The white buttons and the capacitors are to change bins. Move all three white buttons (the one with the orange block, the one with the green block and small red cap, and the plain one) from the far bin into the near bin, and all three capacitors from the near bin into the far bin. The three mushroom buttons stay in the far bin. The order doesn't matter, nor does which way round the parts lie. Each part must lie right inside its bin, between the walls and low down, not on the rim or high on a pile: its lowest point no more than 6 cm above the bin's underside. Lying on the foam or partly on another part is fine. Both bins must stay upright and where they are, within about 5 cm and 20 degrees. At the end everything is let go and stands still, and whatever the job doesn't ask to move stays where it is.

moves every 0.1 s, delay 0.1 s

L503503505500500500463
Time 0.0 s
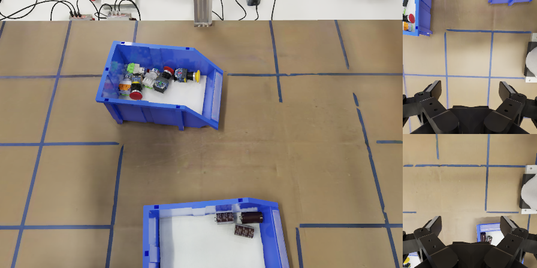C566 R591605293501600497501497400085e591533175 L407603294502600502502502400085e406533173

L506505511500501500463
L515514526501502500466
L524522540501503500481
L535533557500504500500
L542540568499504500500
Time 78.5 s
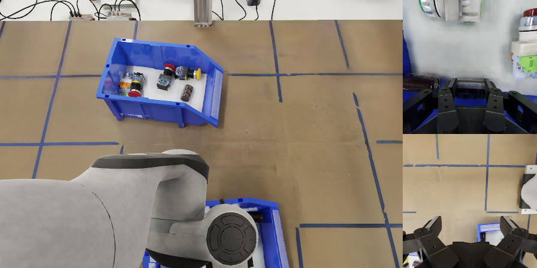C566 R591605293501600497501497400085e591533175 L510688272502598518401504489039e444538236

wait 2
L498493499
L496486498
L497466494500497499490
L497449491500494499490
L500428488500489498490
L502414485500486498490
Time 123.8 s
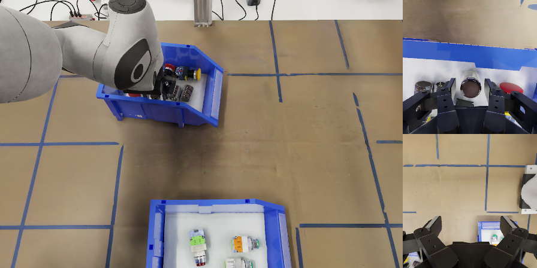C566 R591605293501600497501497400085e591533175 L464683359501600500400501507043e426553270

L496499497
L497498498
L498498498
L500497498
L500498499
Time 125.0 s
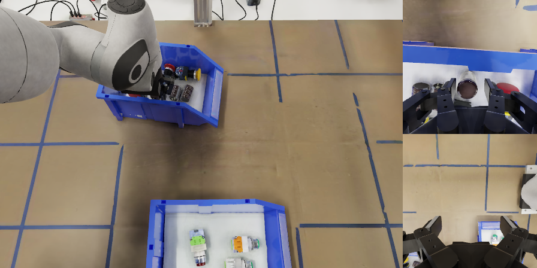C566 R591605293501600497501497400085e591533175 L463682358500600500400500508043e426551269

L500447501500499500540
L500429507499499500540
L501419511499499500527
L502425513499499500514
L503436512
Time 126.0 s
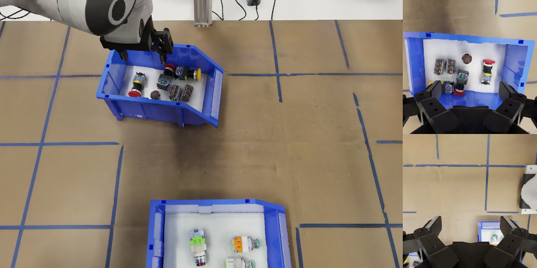C566 R591605293501600497501497400085e591533175 L463646363498600502400498507085e422540257

L505502503497500498500
L506502503497500498500
L506501503498500498500
L507502504
L506503504
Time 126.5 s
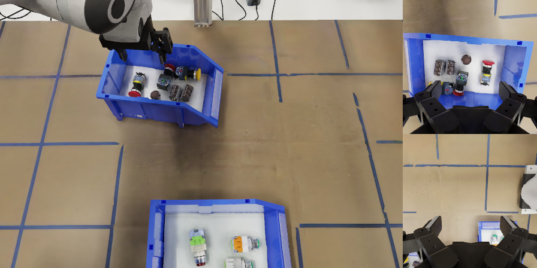C566 R591605293501600497501497400085e591533175 L463645362498600501400498507085e422541258

L505504504
L503504503
L501502502
hold
L499498499
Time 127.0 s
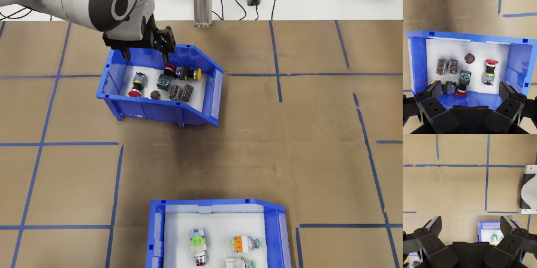C566 R591605293501600497501497400085e591533175 L464647364500600500400500506085e422542259

L499497499
L499498498
L499498498
L499498498
L499498498
L499498498
L499498498
L499498498
L499498498
L499499498
L499499498
L499500498
L499500498
L499501498
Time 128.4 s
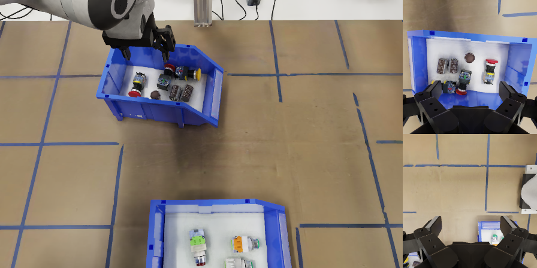C566 R591605293501600497501497400085e591533175 L464646364500600500400500507085e422542259

L499501498
L499501498
hold
hold
hold
hold
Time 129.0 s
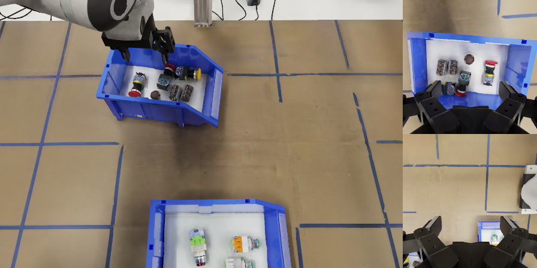C566 R591605293501600497501497400085e591533175 L464646363500600500400500507085e422542259

hold
hold
hold
hold
hold
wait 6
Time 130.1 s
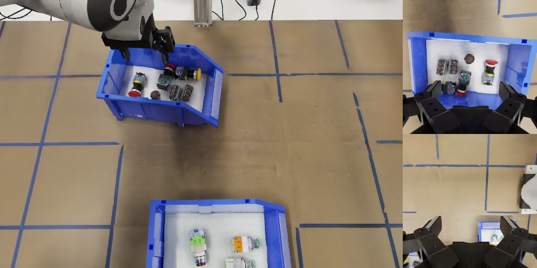C566 R591605293501600497501497400085e591533175 L464646363500600500400500507085e422542259

hold
hold
hold
hold
hold
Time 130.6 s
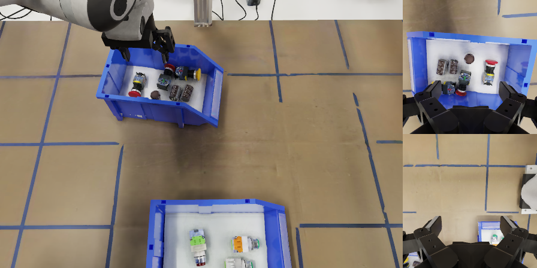C566 R591605293501600497501497400085e591533175 L464646363500600500400500507085e422542259

hold
hold
hold
hold
hold
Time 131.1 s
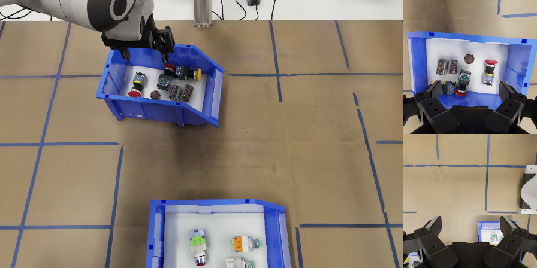C566 R591605293501600497501497400085e591533175 L464646363500600500400500507085e422542259

done
